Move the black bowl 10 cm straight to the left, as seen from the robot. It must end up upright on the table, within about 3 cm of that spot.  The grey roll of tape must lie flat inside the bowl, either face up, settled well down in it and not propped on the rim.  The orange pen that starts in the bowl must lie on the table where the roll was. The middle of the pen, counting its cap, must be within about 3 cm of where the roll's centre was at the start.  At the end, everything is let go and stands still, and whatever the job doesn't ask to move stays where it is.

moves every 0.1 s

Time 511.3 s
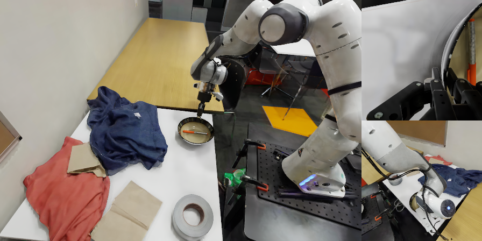C543 R539673438487589456475454415010e583525396

R502499498500500500486
R502499500500500500495
R502499500500500500495
R502499500500500500495
R502499500
R502499500
R502499500
R502500501
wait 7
R498493496
R496486492
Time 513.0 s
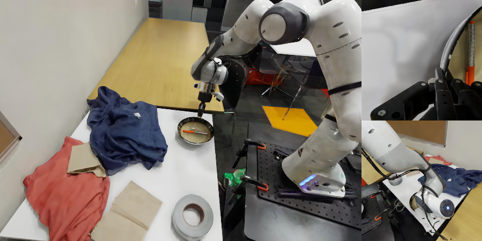C543 R540673438487589456475454415005e583524396

R491482478
R486479465
R485480465
R481483459
R480486459
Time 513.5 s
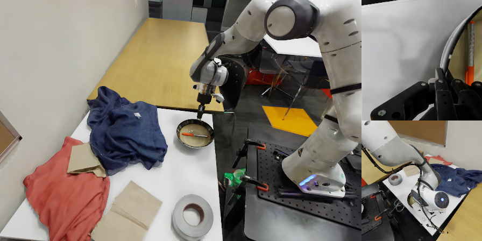C543 R538670429488589457477455413005e582520391

R481489461
R483492464499503500495
R485494469499503500495
R486494474498503500495
R487493480498503500495
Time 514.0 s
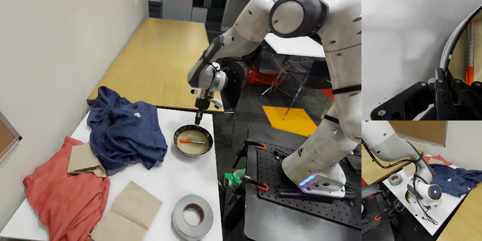C543 R535671419489590457477456413005e581517387

R488495485498503500495
R488496488498503500495
R488498488498503500495
R488498490498503500495
R488500491
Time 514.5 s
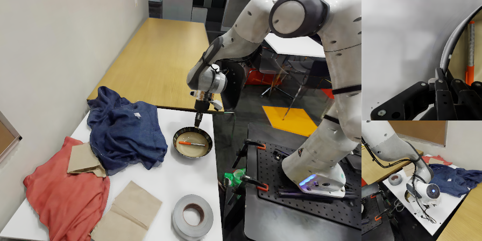C543 R534672416489590457477456413005e581517387

R489501492
R489502493
R489503494
R489502494
R489502494
R489502494
R489502494
R489502495499502500525
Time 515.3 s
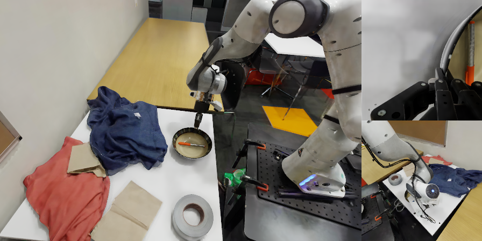C543 R534673415488589457476455414006e581518387

R490502496499502500525
R492501499499501500523
R495501502500501500514
R497501503500500500505
R499501502
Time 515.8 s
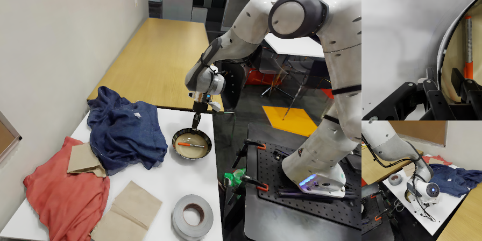C543 R531673414487589456475455415030e580518387

hold
hold
hold
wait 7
R502490505
R504480509
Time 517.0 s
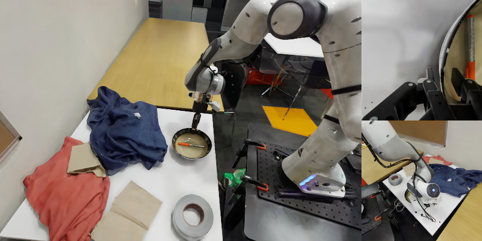C543 R531673415487589457475455414030e580518386

R506463515502498500500
R508447519505497499500
R506444505511494497500
R504447487516492496500
R502462465519491495505
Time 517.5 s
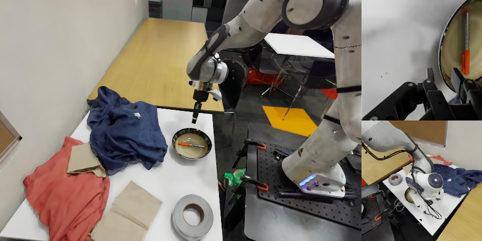C543 R531659421490593466479464409030e584510381

R500477453522490494505
R504489461517493496500
R506494466516493496500
R508495475515494497500
R508494480515495497500
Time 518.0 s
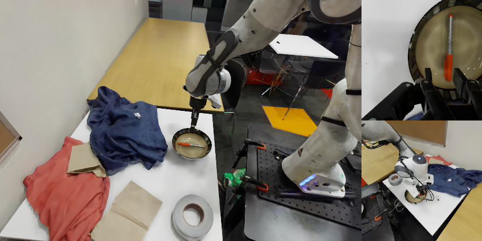C543 R528656407498599485487485402035e585503367

R506493483512496498500
R505493483509497499500
R504493486507497500500
R505493489507498500500
R505493490506498500500
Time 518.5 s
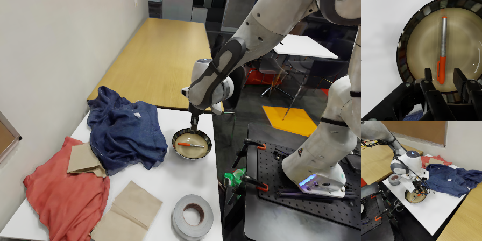C543 R528656402500600494490494401035e584501361

R504493490506498500500
R503493490505498500500
R503493490505498501500
R503493492504498501500
R504493494504498501500
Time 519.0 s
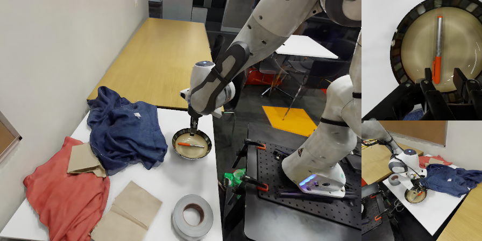C543 R527656399501600497492498400035e584501358

R505493497503499501500
R505493498
R505493499
R505493499
R504494498
